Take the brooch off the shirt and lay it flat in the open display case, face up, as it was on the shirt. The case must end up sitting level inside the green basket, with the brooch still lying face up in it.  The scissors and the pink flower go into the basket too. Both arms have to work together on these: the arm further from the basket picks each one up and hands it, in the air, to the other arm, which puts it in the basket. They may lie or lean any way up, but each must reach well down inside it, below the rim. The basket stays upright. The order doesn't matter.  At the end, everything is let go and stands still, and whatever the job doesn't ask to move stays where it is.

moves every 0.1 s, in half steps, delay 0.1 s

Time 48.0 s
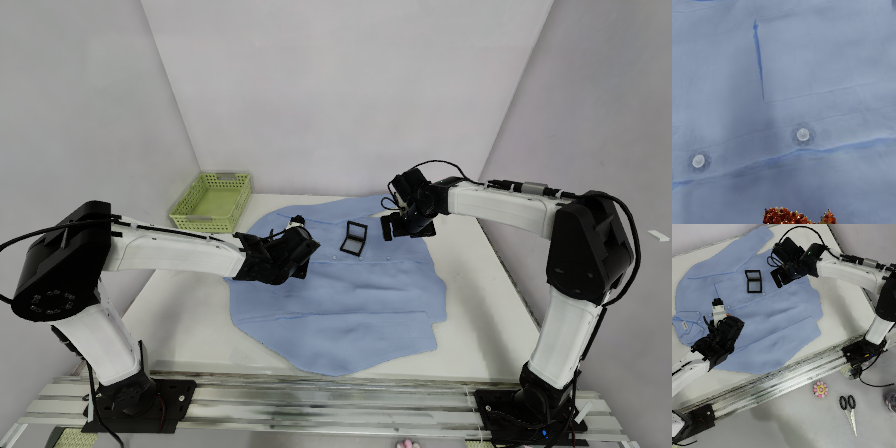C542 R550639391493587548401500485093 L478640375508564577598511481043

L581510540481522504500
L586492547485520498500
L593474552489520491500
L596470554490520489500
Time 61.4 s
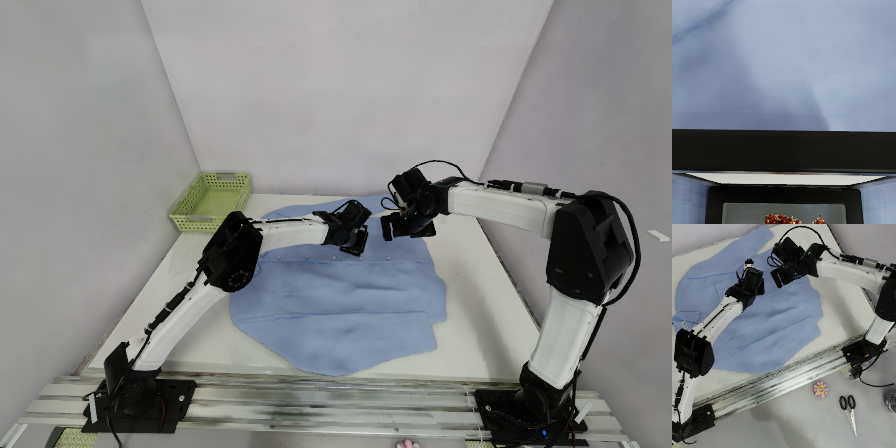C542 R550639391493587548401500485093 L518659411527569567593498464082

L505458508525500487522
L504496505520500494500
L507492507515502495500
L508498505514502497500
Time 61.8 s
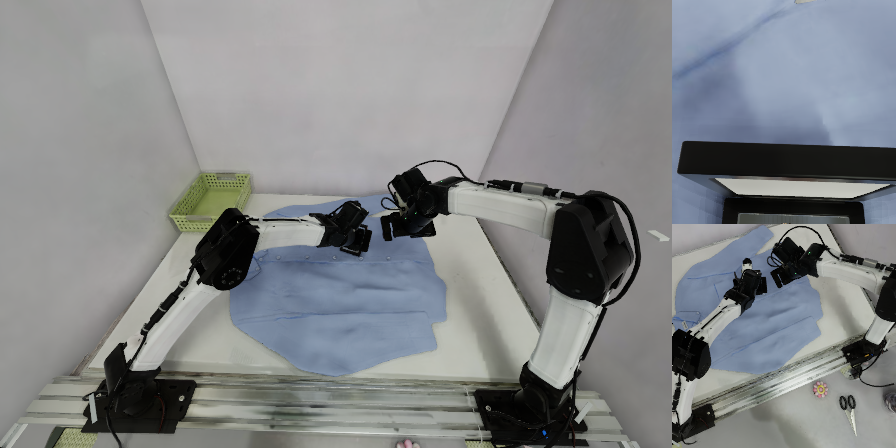C542 R550639391493587548401500485093 L517660412527565571594499465093

L506510502510502499500
L504528498506502502500
L502538494504502505500
L503540492502504504500
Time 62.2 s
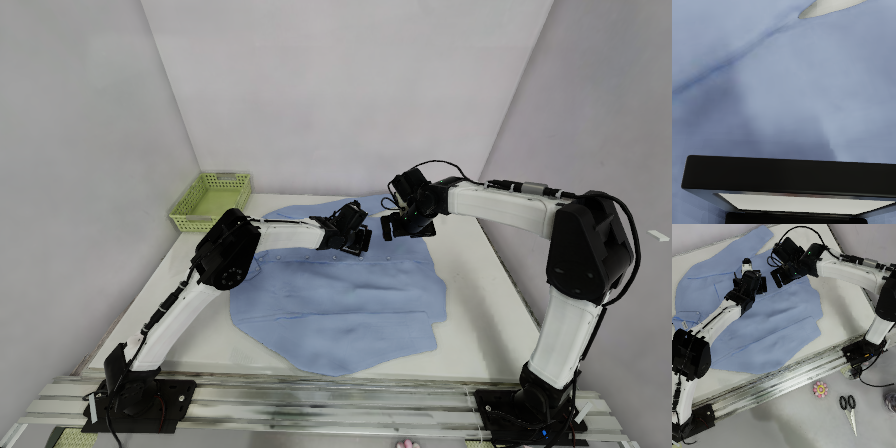C542 R550639391493587548401500485093 L517661413527562574594499466093

L502536489501504506500
L505532489502504504500
L508526491505504503500
L508524491506506502500
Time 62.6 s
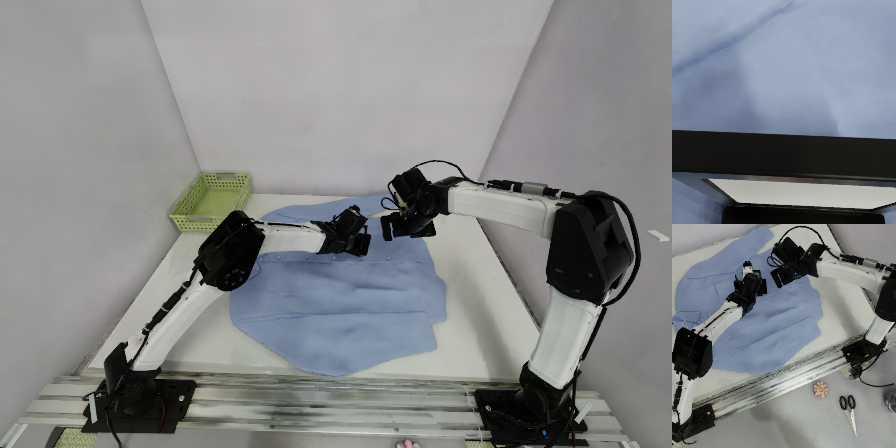C542 R550639391493587548401500485093 L517664413527562574594499467093

L506526490505506503500
L504524490503504502500
L504518493
L502516494500506500500
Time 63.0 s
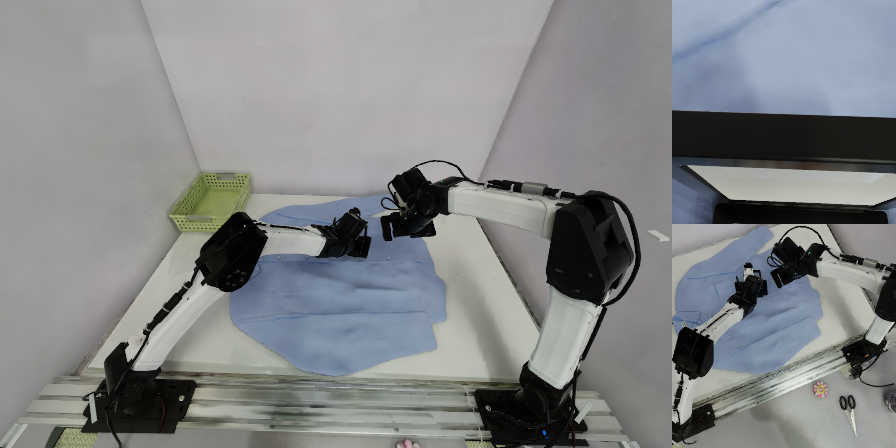C542 R550639391493587548401500485093 L517666413527561574594500466093

L502516494499506502495
L502516494499506502495
L503512492499506502490
L505512492499506502490
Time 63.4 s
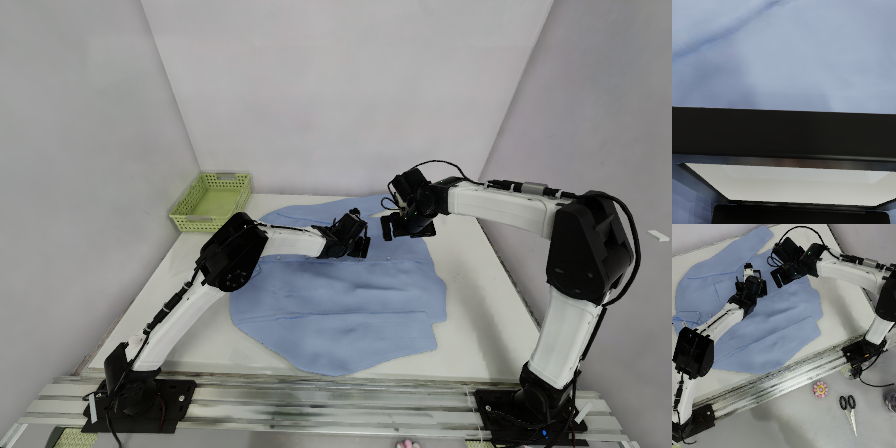C542 R550639391493587548401500485093 L517666413527561574594500466087

L505512492499506502490
L505512492499506502490
L504512490499506502490
L505512492499506502490
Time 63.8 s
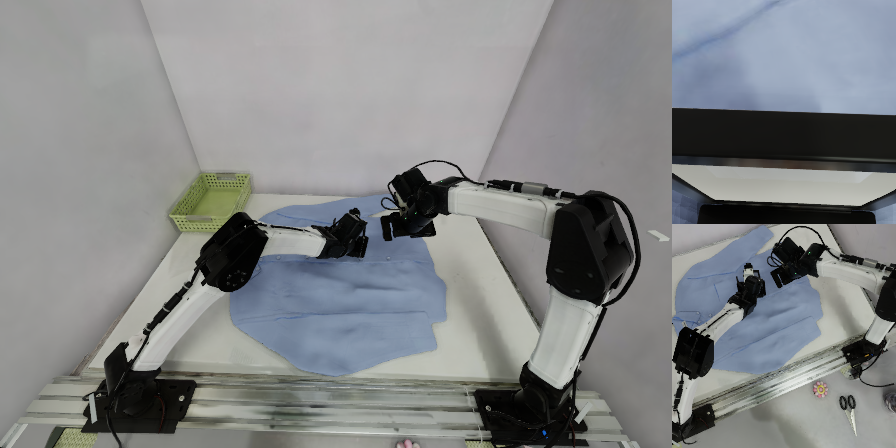C542 R550639391493587548401500485093 L517666413527561574594500466071

L503512492499506502490
L503512492499506502490
L503512492499506502495
L503512492499506502495
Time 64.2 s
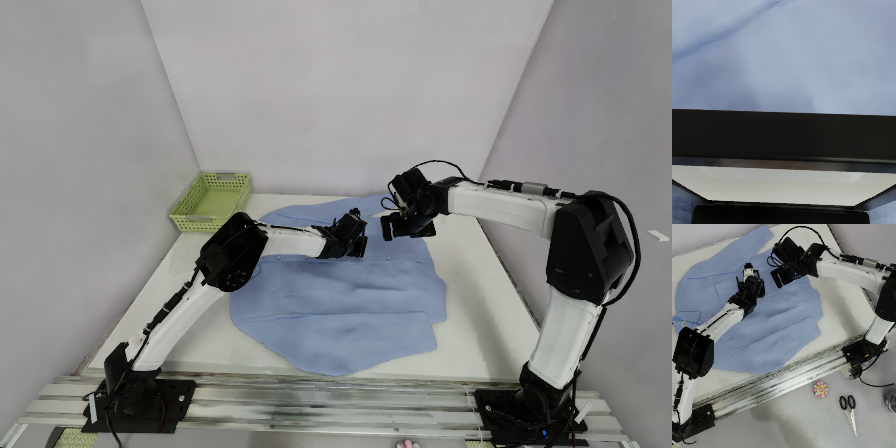C542 R550639391493587548401500485093 L517666413527561575594500466070

L503512492499504502495
L503512492497504501505
L503512492
L502512494
L503512492
L503512492
L503512492
L503512492
L504512490
L503512492
L502512494
L500512493
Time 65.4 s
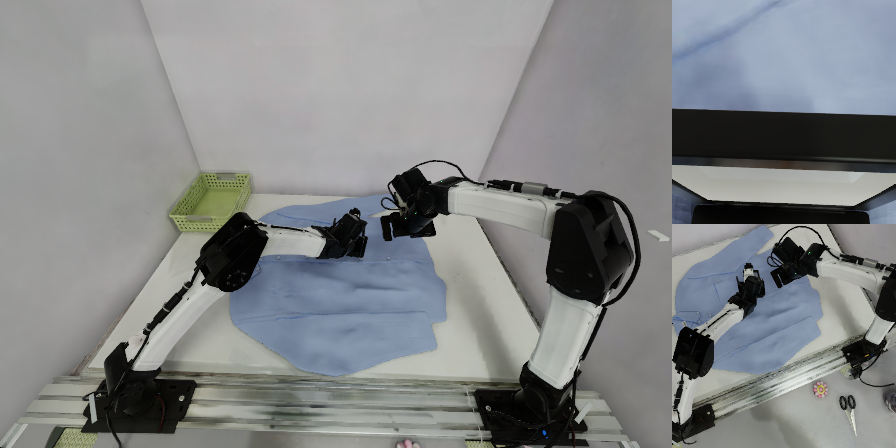C542 R550639391493587548401500485093 L518666413527561575594500466070

L500512493
L500512493499504502514
L500512493499504502510
L500512493499504502507
L502502497
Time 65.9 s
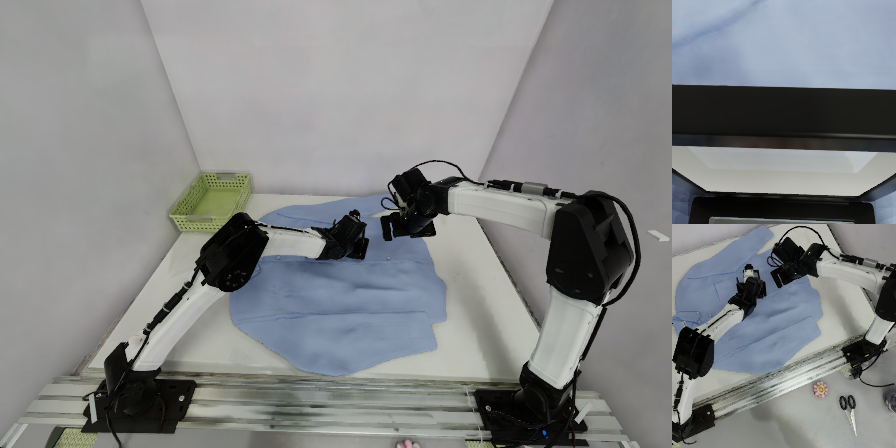C542 R550639391493587548401500485093 L517668412527562574594500465080

hold
hold
hold
L503500499
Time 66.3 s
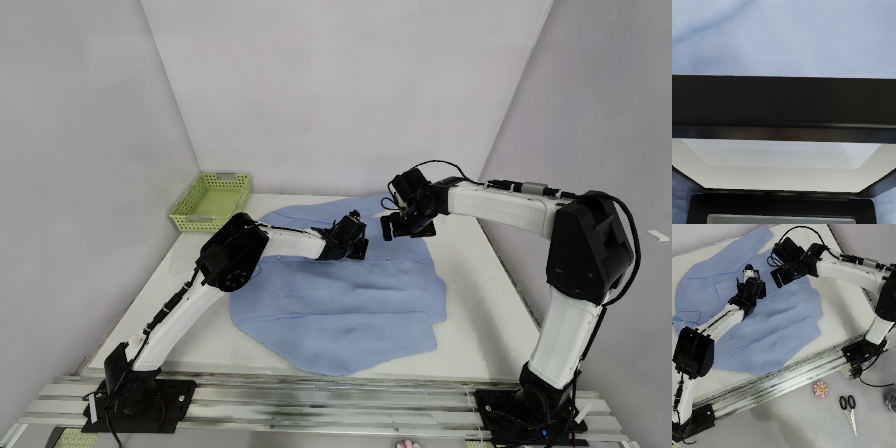C542 R550639391493587548401500485093 L517668412528561574594500465079

hold
L503502499
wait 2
L500504500
L500504500
L501504498
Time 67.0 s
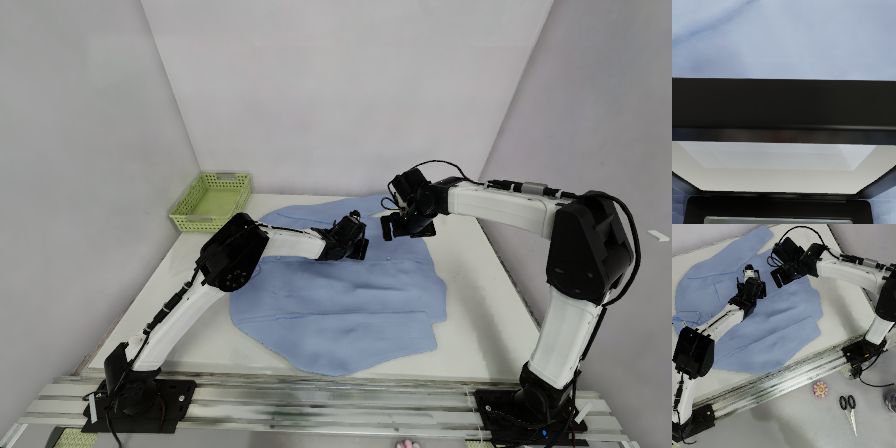C542 R550639391493587548401500485093 L517668412528561574593500464079

L500504500
L500504500
L500504500
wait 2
L500502500499500502495
L498502499499500502495
L498502499499500502490
L498502499499500502490
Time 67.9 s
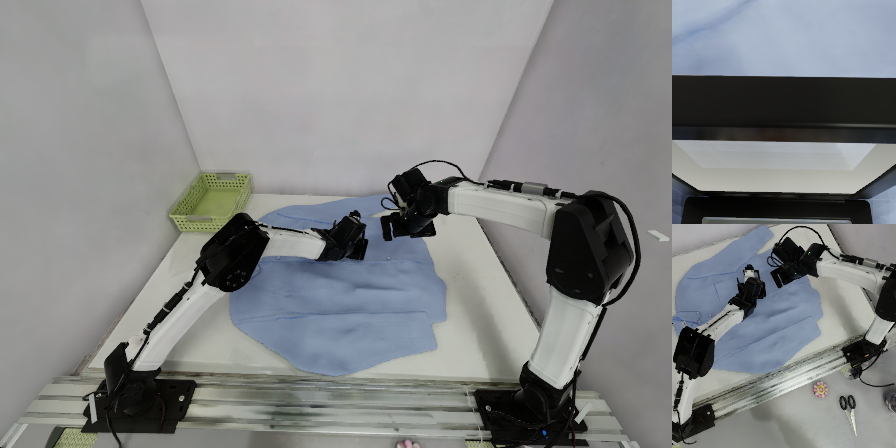C542 R550639391493587548401500485093 L518668412529561574593500464073

L498502499499500502490
L498502499499500502490
L498502499499500502495
L498502499499500502495
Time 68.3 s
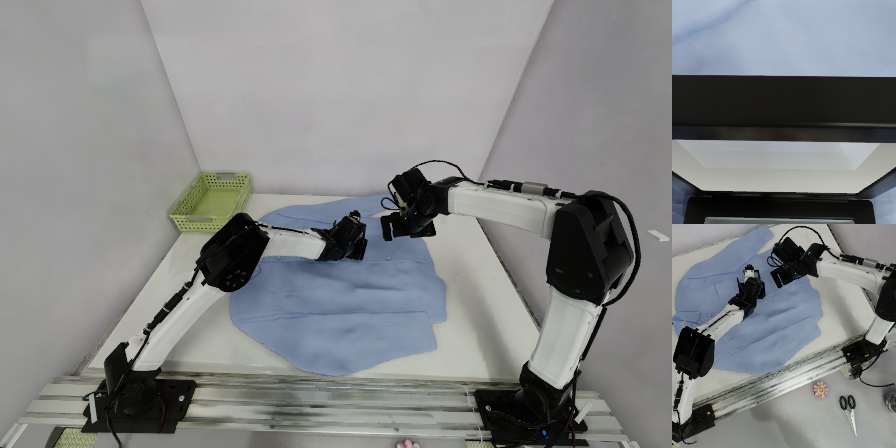C542 R550639391493587548401500485093 L518668412529561574593500464070

L502472501502500497495
L504442505505500492505
L507414507507500488500
L510408506510500488500
L504380498509500489500
L495352492509500489500
L494358494509500489500
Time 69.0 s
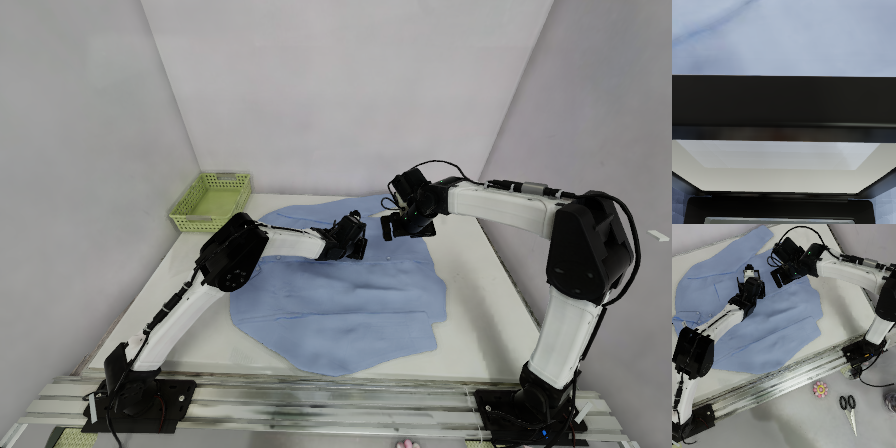C542 R550639391493587548401500485093 L517666412528561574593500464070

L492346490509500489500
L494378491506500490500
L470394488502498497500
L449398487500498500500
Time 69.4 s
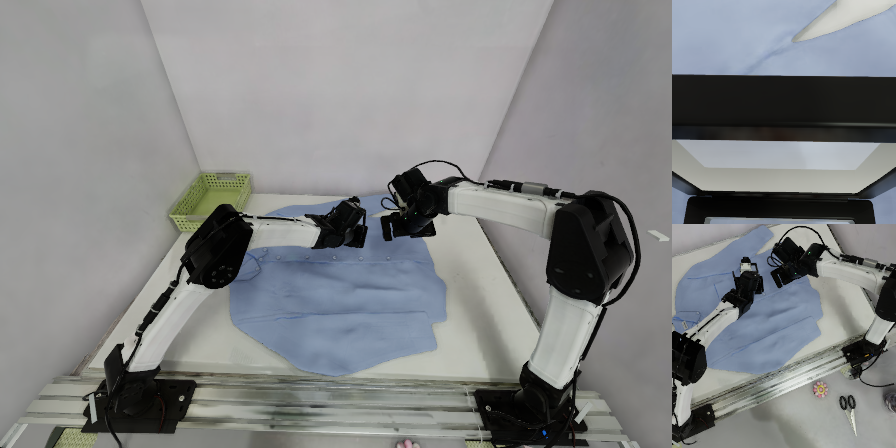C542 R550639391493587548401500485093 L516652411530559575593499464070

L432390488499496502500
L449390491
L437394514504494493500
L422412529507492493500
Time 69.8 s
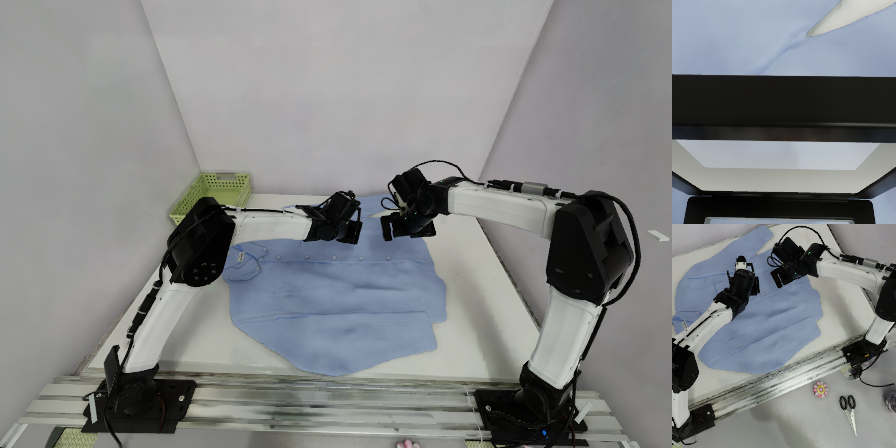C542 R550639391493587548401500485093 L510644408529561574593500464070

L406430535504490493500
L423434532507492493500
R493492489 L431424534510494488500
R486486477 L434418534513494487500
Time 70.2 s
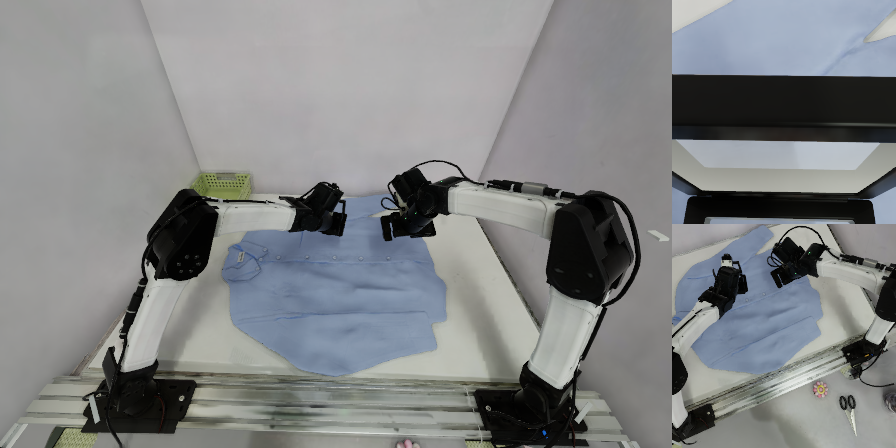C542 R550639391493587548401500485093 L497643413523564573595502468070

R482480465 L428416539516494486500
R484478466 L438414541516494486500
R472466451499498502500 L433416543516494486500
R466454441 L432418540516494486500
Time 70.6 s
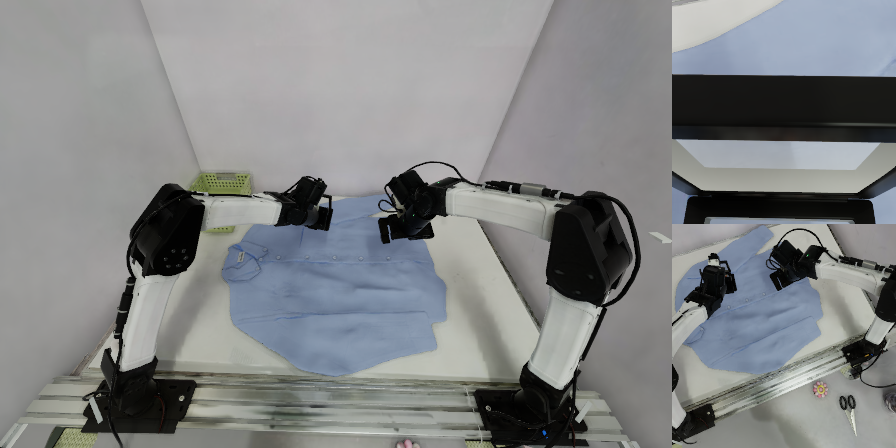C542 R547639388493588546401500484093 L487642418521564574596501472070

R458446428499500502500 L423424539515494488500
R462448440 L435422535515494488500
R460450439501502503500 L433420538516494489500
R460452439500504504500 L431420537516496489500
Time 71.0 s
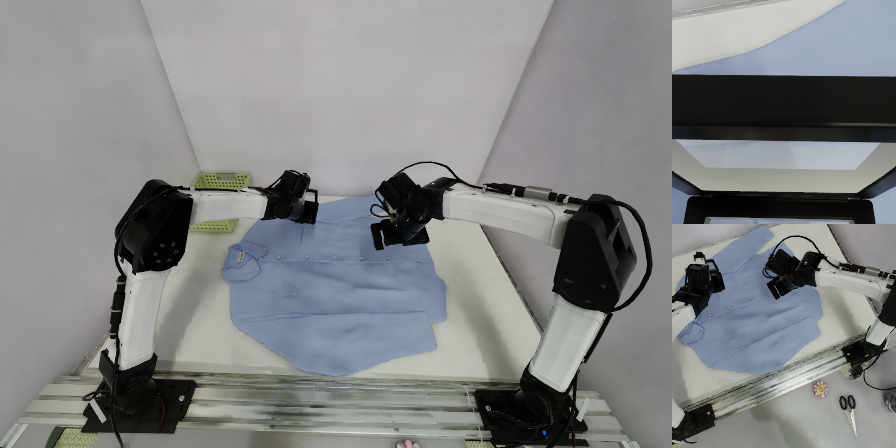C542 R541636379492590543402500481093 L475641422518564575597501475070

R453454428 L423422539516496489500
R458454440501504506500 L433424535516496489500
R462462436498504503500 L430422536515494491500
R466468434497504501500 L432424533515496491500
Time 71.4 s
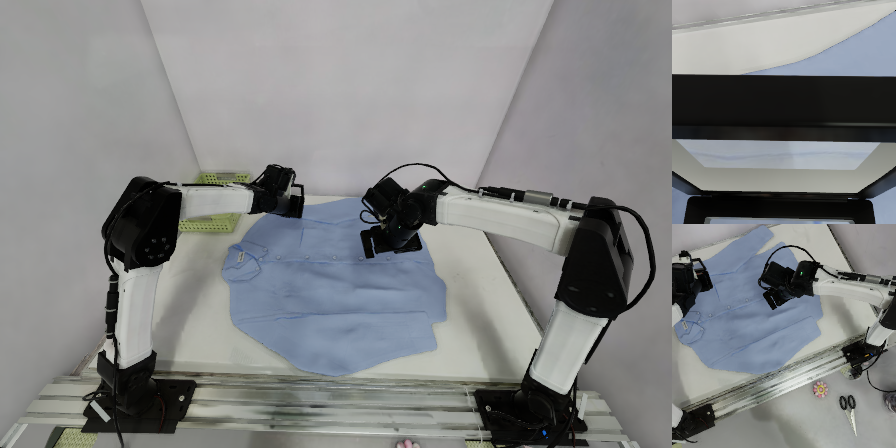C542 R533634369490591540402499480093 L464640427516564576598501479070

R462476422494504498500 L424426534514496492500
R467480432 L431428530514496492500
R472480428494504498500 L427430532513494494500
R478482427494506498500 L432432533512496496500
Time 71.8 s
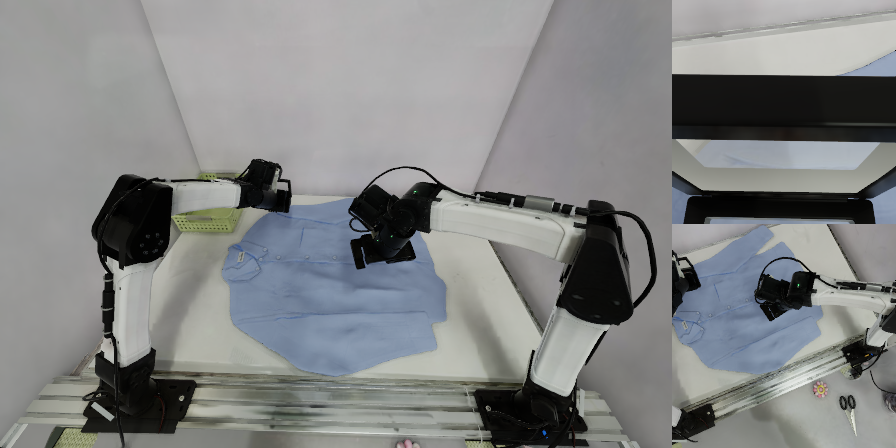C542 R527633359490592537402498478093 L453639432513564576598501482070

R475482416494504498500 L424434537510496495500
R478482427 L435434535510496495500
R484480424494502498500 L431436542510494495500
R487478423493504500500 L433444543509496496500
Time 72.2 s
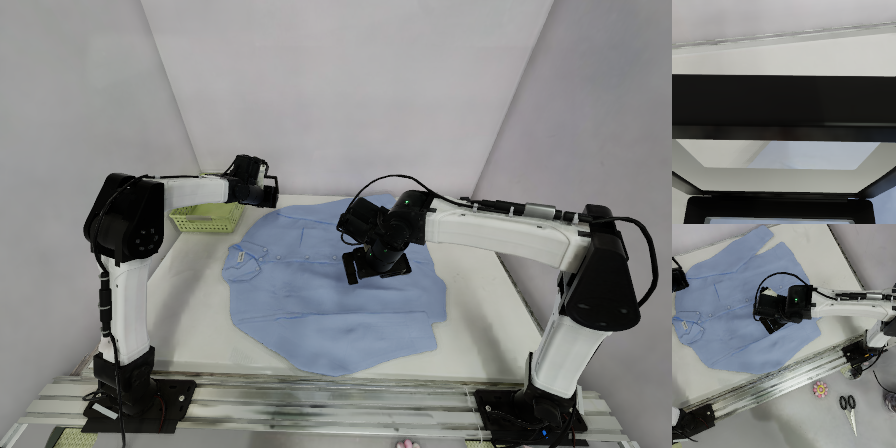C542 R522633347491594533403499477093 L442637436511564576599500486070

R486476410492504502500 L428456547507496497500
R488476421493502503500 L435468542506496499500
R494480416492502502500 L430476539504494498500
R501480413490502501500 L428476535
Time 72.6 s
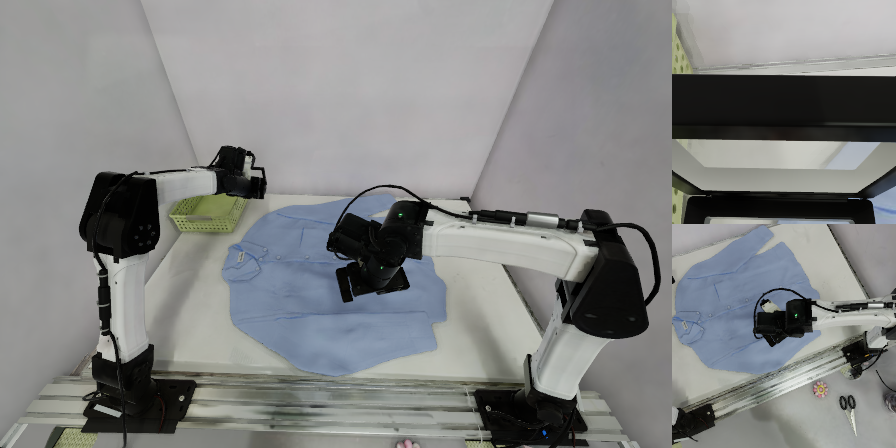C542 R519633337492595529403500476093 L431635442508563577599500489070

R502480400487502501500 L423466539506496499500
R505482411488502500500 L431458537507496497500
R512486410487502499500 L429460538508496498500
R518490407486502496500 L430466536507496497500
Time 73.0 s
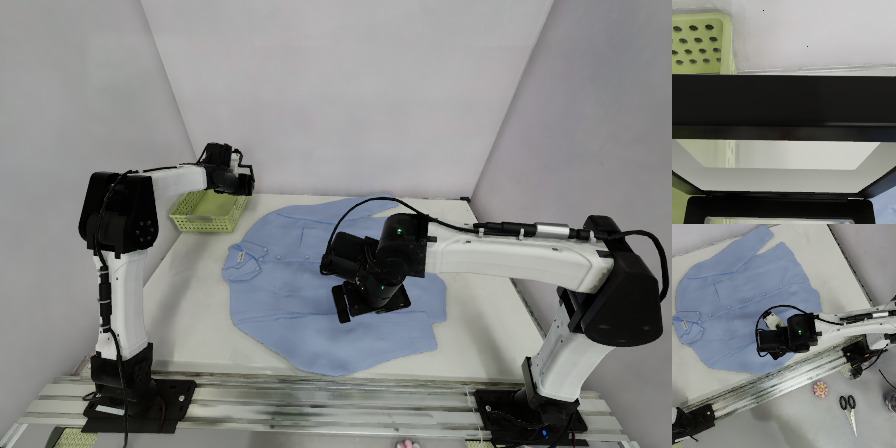C542 R517633323492597525403499475093 L419634447506563577600500493070

R522492398483502496500 L422470538506496499500
R525492409486502496500 L432472533506496499500
R533496410485502493500 L427476532
R541500410485502493500 L429478530506500499500
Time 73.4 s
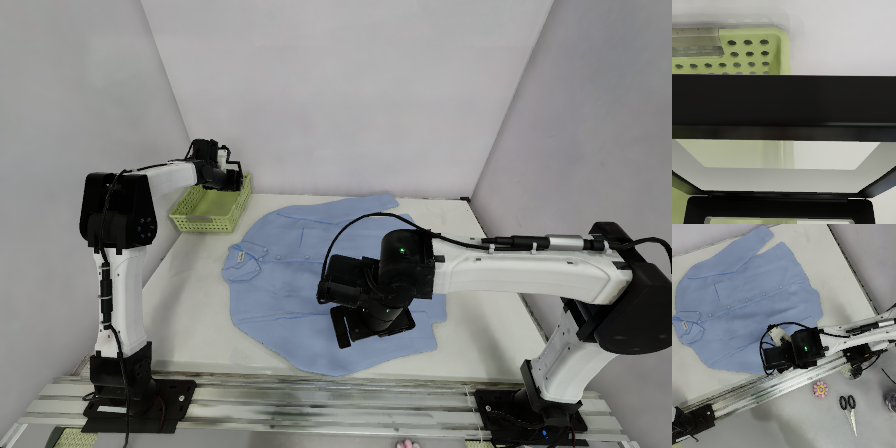C542 R518633312492598520404498473093 L408634451503563577600500496070

R544504400485502490500 L423480536507502497500
R543502414486502491500 L430480532507500497500
R544502416485502493500 L430490532507502497500
R549506415485502493500 L435496535506502499500
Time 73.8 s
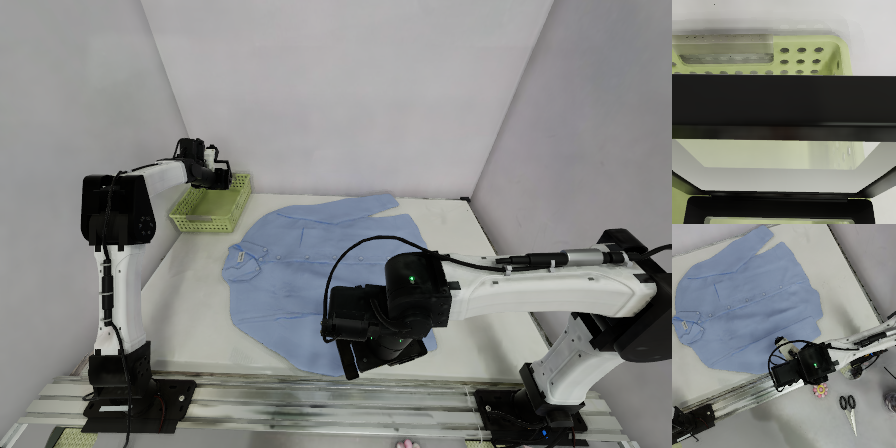C542 R521635299495599514404499471093 L396637456502564577600500497070

R556508405484502492500 L434502541507504500500
R546502420487502494500 L444498533506504499500
R545506422486502496500 L458512537508504498500
R547510423486502496500 L476520546510504499500
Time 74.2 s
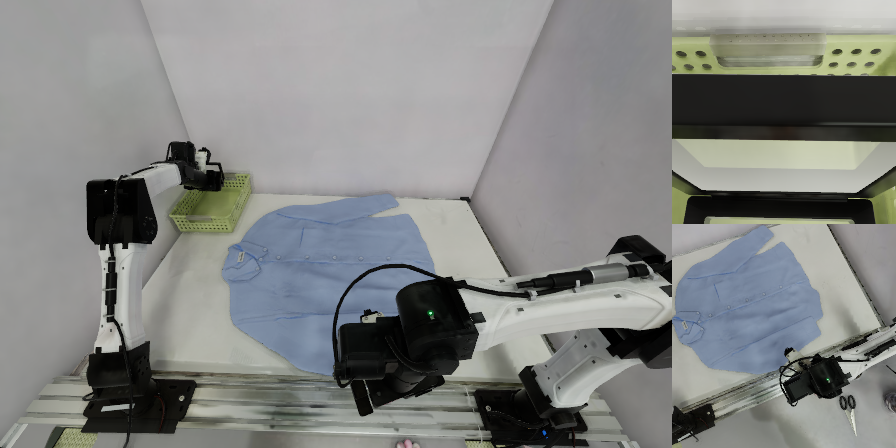C542 R525636288496599509405499470093 L388642460502564576600500497070

R552516410483500496500 L488526561514504500500
R537508426486502500500 L493514552516504501500
R534518432485502502500 L497514550517502499500
R535528434485504502500 L502506553521502501500
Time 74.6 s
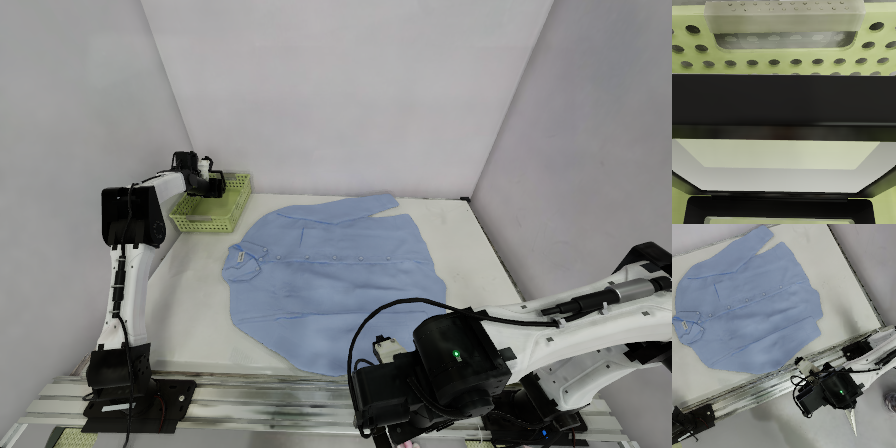C542 R531639278498600504405499468093 L387655465503566575600500496070

R538536432486502500500 L503494563525502502500
R529548443489502498500 L504500557523502501500
R515550462492504497500 L505504544519500500500
R508544479494504498500 L503488533516500501500
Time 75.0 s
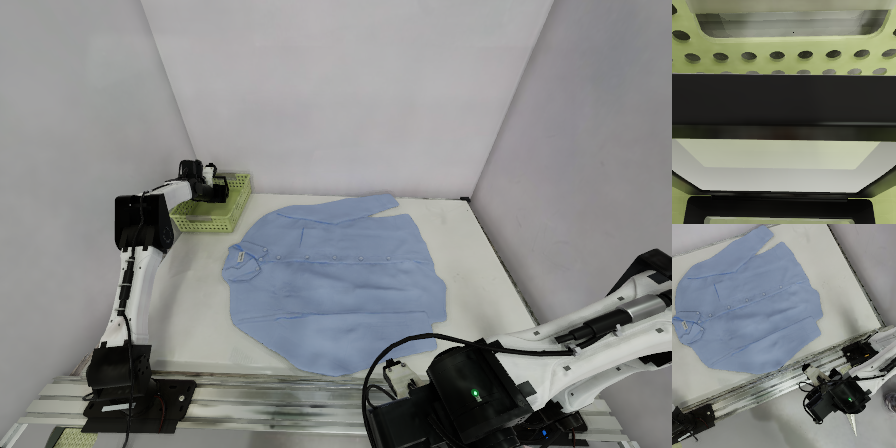C542 R535646270499600500405499467093 L386664470503564577600500496070

R505532489498504496500 L503476533517500499500
R506524494502502494500 L502470534519500500500
R508518495502502494500 L503464533519500500500
R512514496502502494500 L502472523514500500500
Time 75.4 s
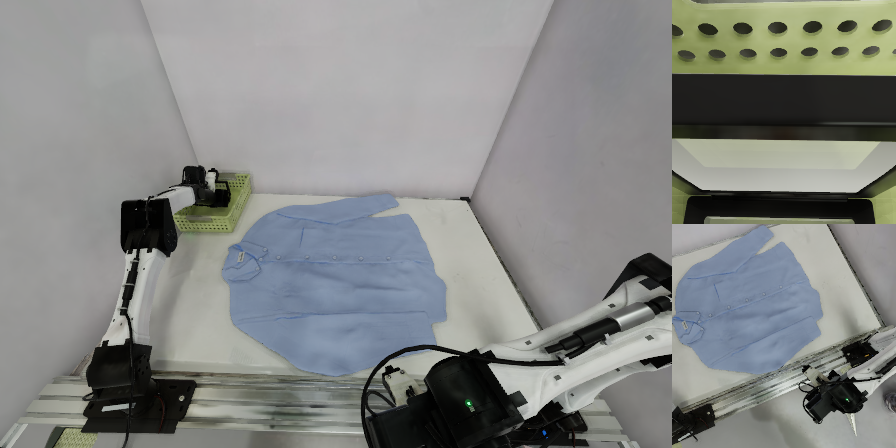C542 R534649270498600499405498468093 L386667472503563577600500496070

R512510496502502494500 L499474516512500500500
R514508497502500494500 L499474513510500499500
R514508497502500494500 L498478511508500498500
R514508497502500494500 L497484508508500498500
R515508498502500494500 L498490506507500497500
R515508498503500492500 L501494503504500498500
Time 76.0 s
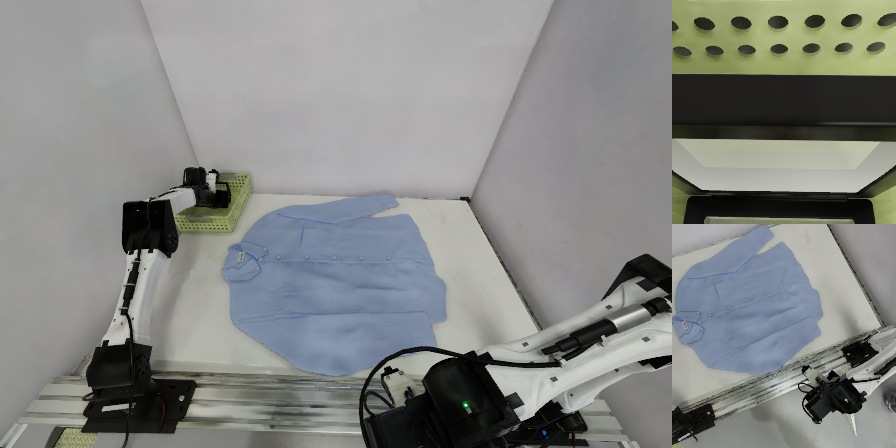C542 R534649270498600499405497469093 L386668472503563578600500496070

R515508498503500492500 L502494501
R515508498503500492500 L503494502
R515508498503500492500 L503494502
R515508498503500492500 L503494502
R515508498502500494500 L503494502
